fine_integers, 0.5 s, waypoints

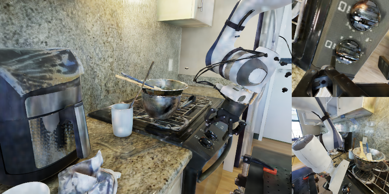R 327 -135 38, 38 4 -92, -86 -34 -37, 72. Camera 209 551 355, 52 -81 -25, -84 -55 2
32720,-13515,3814,-23474,16287,-4303,7234

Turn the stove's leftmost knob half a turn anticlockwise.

34792,-12634,1343,-19701,19926,-3445,7279
